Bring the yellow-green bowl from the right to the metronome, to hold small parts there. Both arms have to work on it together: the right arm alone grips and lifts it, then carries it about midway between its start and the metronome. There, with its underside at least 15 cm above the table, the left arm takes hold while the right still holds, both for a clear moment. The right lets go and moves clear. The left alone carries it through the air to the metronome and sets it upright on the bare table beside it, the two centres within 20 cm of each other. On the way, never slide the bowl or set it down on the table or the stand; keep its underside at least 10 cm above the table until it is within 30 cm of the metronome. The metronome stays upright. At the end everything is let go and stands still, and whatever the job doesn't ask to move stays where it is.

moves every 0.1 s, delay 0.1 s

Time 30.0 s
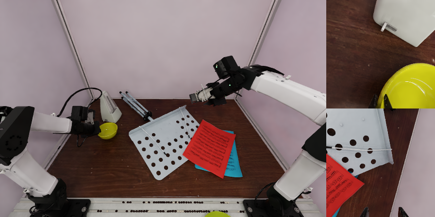C539 R546603390468579552476440576034 L404658393507576564595476518008

L500502500500500500527
L500501500500500500523
L500502500
L500502499
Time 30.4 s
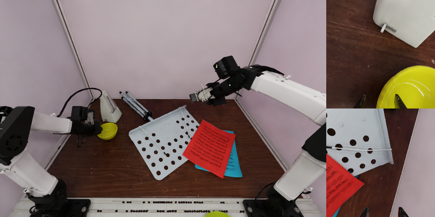C539 R546603390468579552476440576034 L404658394507576565595476518034

L500502499
hold
L498493497
L497485495
L494467490
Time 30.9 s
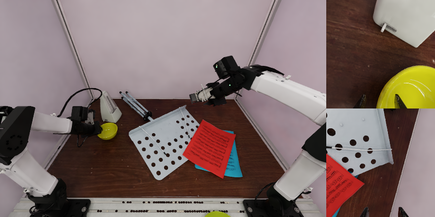C539 R546603390468579552476440576034 L404659393507577564595476519034

L493449487
L494434486
L496429486
L500446484499503499500
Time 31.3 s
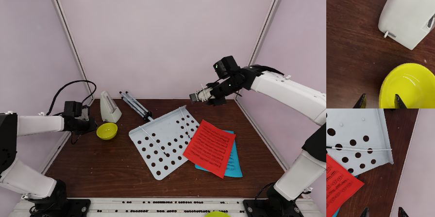C539 R546603390468579552476440576034 L401646391505575566595476521034

L502464482496503499500
L503483485495503499500
L504490489496503499500
L503490494498503500500
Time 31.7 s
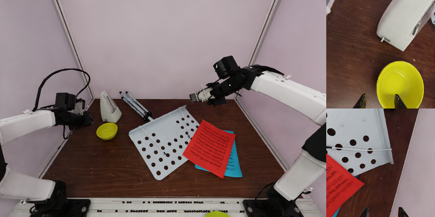C539 R546603390468579552476440576034 L401637387505576565595476521034

L503487498
L502485500502503500500
L502483502503502500500
L502484502503502500500
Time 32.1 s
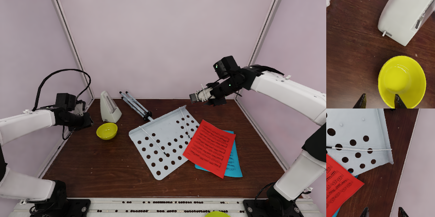C539 R546603390468579552476440576034 L401637386506578563595476520034

L502489501
L502496500
L501502499
L500502500
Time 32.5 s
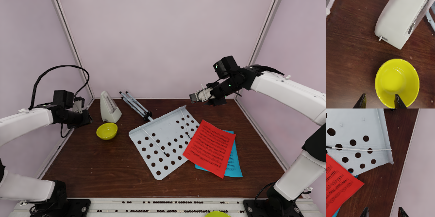C539 R546603390468579552476440576034 L401634386507576564595476519034

L500502500
hold
hold
hold
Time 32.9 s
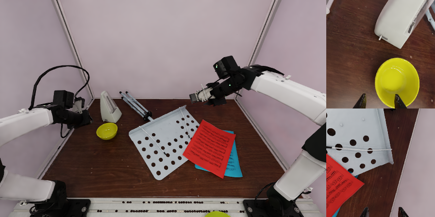C539 R546603390468579552476440576034 L401634386507576564595476519034

hold
hold
hold
hold
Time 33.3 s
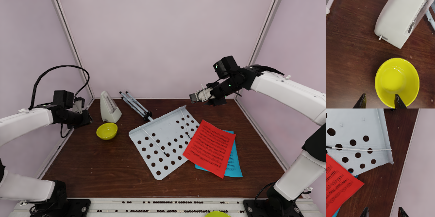C539 R546603390468579552476440576034 L401634386507576564595476519034

hold
hold
hold
hold
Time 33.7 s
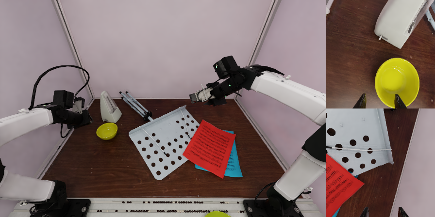C539 R546603390468579552476440576034 L401634386507576564595476519034

done
